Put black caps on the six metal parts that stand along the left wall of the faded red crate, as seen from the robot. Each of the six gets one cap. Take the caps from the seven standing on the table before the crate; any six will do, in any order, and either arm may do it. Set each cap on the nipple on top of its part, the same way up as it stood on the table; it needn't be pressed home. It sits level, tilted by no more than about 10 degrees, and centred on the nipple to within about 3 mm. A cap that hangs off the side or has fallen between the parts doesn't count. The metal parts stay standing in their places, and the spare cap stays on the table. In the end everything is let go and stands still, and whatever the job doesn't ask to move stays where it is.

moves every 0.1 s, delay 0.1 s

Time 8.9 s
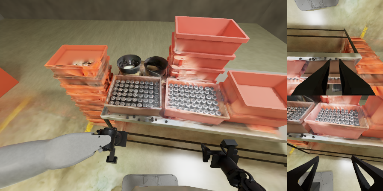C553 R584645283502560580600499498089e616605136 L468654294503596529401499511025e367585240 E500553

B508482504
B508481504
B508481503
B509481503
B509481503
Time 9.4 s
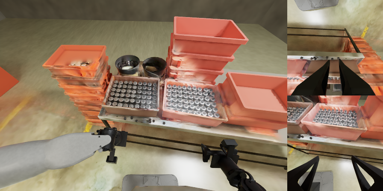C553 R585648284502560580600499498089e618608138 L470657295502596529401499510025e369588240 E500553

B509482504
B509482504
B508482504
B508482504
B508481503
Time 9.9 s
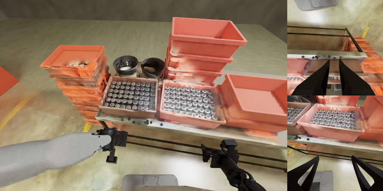C553 R584645281503560580600499497089e615605135 L469654293503596529401499511025e367584239 E500553

B508481503
B509481503
B509481504
B509481504
B508482504
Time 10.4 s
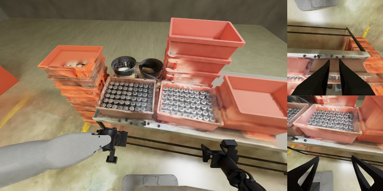C553 R586647282503560580600499496089e617607135 L471656295503596529401499512025e369586242 E500553

B508482504
B508482503
B508482503
B509481503
B509481504
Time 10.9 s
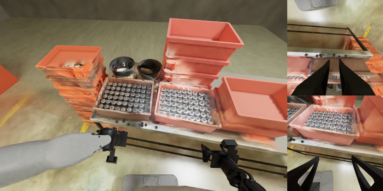C553 R585648285503560580600499497089e617608138 L470657296503596529401499511025e368588243 E500553

B509481504
B509481504
B508481504
B508482503
B508482503
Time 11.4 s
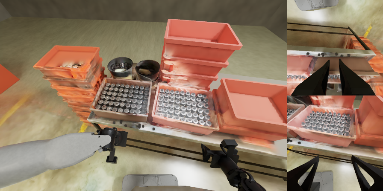C553 R584646287503560580600499497089e616606140 L469655298503596529401499511025e367586245 E500553

B508482503
B508482504
B509481504
B509481504
B509481504
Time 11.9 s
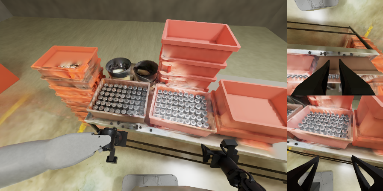C553 R589644287501560580600499499089e622604141 L473653297502596529400499509025e372584242 E500553

B508481503
B508481503
B508481504
B508482504
B509482504
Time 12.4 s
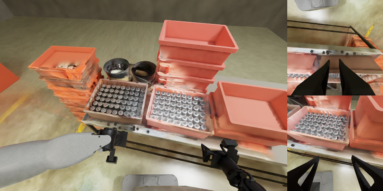C553 R584647283503560580600499497089e615607137 L468656295503596529401499511025e367586241 E500553

B509482503
B507486502
B505490501
B503494501
hold
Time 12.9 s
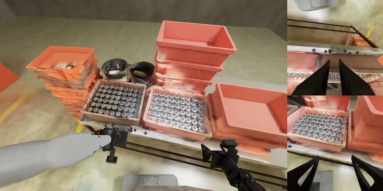C552 R585645284503560580600499497089e616605137 L469654295503596529401499511025e368584241 E500553

hold
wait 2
L493502505500500500508
L485505510500500500508
L474507516500499500505
L466508521
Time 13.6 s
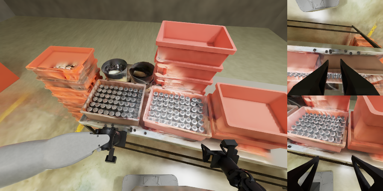C552 R585645283503560580600499497089e616605137 L468654296505596528401502512032e366583240 E500553

L471506517
L472506516
L472508518
L470507519
L465508521
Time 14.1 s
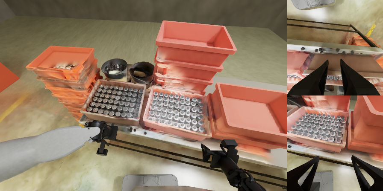C552 R585645283503560580600499497089e616605137 L455658304505596528401502512033e363576235 E500553

L467508520
L469508519
L470511519
L472515520
L474516519
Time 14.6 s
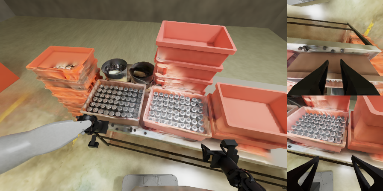C552 R585645283503560580600499497089e616605137 L442662312505596528401502512033e361572232 E500553

L484519514
L493520510
L500520506
L501517504e505513502
L499512504e503510500
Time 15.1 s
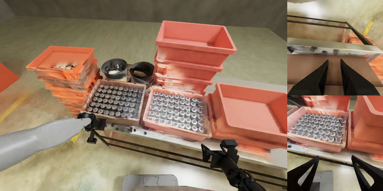C552 R585645283503560580600499497089e616605137 L435671319504596529401501511033e362575234 E500553

L499512501
L500512499
L500509502
L500509502
L500509502
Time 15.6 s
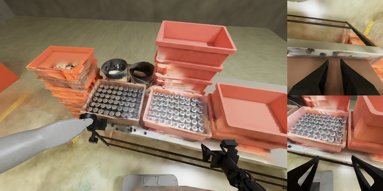C552 R585645283503560580600499497089e616605137 L435675321504596529401501511033e363578234 E500553

L500509502
L501506501
L501503500
hold
hold
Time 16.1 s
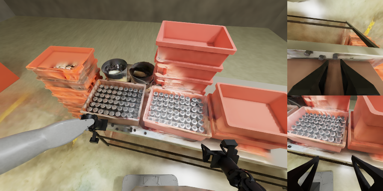C552 R585645283503560580600499497089e616605137 L435678321504596529401501511033e364580235 E500553

hold
L499503503
L498504505
L499504505
L499503504
L500504504
L500506503
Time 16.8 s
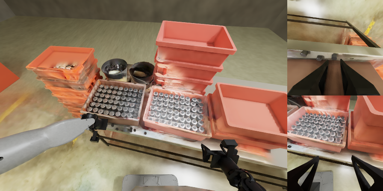C552 R585645283503560580600499497089e616605137 L434679323504596529401501511033e365581236 E500553

L500507501
L501505500
L500506499
L500507500
L500506500
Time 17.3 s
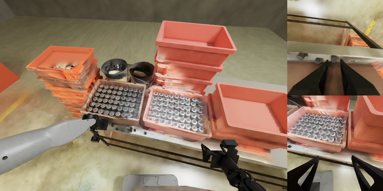C552 R585645283503560580600499497089e616605137 L434682324504596529401500511033e365582237 E500553

L500505500
L500504501
L500505500
L500505500
L500500500
hold
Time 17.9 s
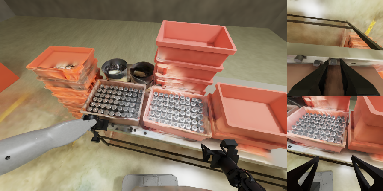C552 R584645283503560580600499497089e616605137 L434684324504596529401500511033e366583237 E500553

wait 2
L500501500500500500495
L500501500500500500495
L500501500500500500490
L502501499500500499490
L503500499500500499490
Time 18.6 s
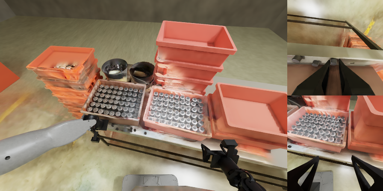C552 R584645283502560580600499497089e616605137 L433684324502596529401499511022e366583237 E500553

L504500499500500499491
L504501499499500499492
L503501499499501499493
L504500498499501499493
L505500499500500499495
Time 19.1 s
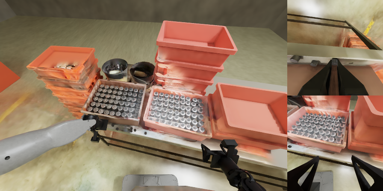C552 R585645283503560580600499497089e616605137 L433684324502596530401499511014e366583237 E500553

L504500499500500499495
L503490495499501499505
L503480492
L498462489
L491449490
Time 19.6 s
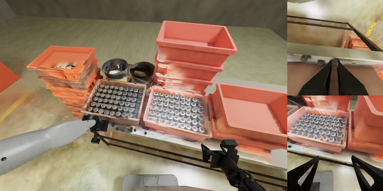C552 R585645283503560580600499497089e616605137 L436681320505596527401502512014e365581235 E500553

L488447493503493503500
L489454493504488503500
L493462491504484501500
L495466490503482501500
L492468497503481502500
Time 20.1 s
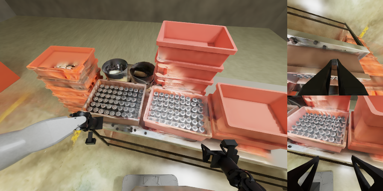C552 R585645283503560580600499497089e616605137 L434659315499595530400501493014e360570230 E500553

L491468505504481502500
L491476512504480502500
L491484515504480503500
L494492517503481503500
L496496518503481502500
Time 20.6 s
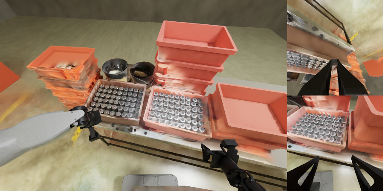C552 R585645283503560580600499497089e616605137 L431649318486593533408500460014e360569231 E500553

L493497519504480502500
L493498518503481502500e510522514
L493499518502481503500e512523515
L494504515501479503500
L496506513501480503500
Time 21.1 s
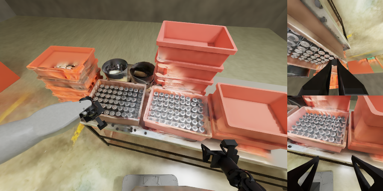C552 R585645283503560580600499497089e616605137 L428647328472591531428501431014e365578239 E500553

L496500517503481503500
L494497519502481503500
L493496520502480504500
L494497520502480504500
L496498519502481503500
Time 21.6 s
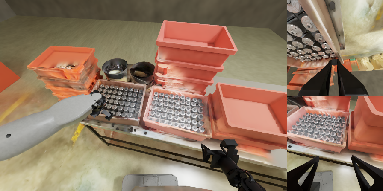C552 R585645283503560580600499497089e616605137 L426650335458589520456499410014e372587249 E500553

L496498517502482503500e512500525
L495497515501484503500e509494523
L494493514501486503500
L495491512502492502500
L496491510501494501500
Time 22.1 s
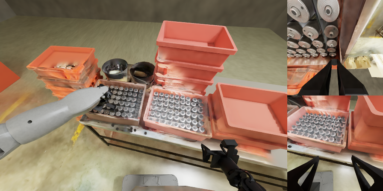C552 R585645283503560580600499497089e616605137 L424651341450586509481500402014e377587259 E500553

L495496506500492501500
L496495508500490502500
L495490512502490502500e503474522
L496488513502491502500e503476520
L497488511502494501500
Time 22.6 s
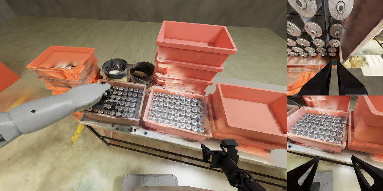C552 R585645283503560580600499497089e616605137 L423652343448585503493499400014e378580266 E500553

L498490508
L498495501
L498499497
L498499498
L498499498
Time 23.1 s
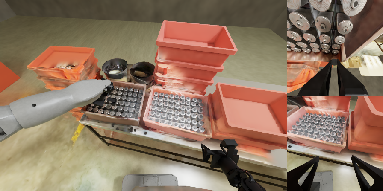C552 R585645283503560580600499497089e616605137 L423650346447585503496501400014e379577269 E500553

L498499499
L498499499
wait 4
L497508500500500502500
L493516500500500503500
L492522500500500504500
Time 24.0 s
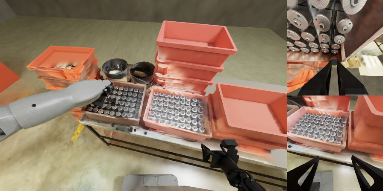C552 R585645283503560580600499497089e616605137 L422651345446584502497500400014e379577269 E500553

L492523500500500504500
L492515501
L491507501
L488504500
L487503501
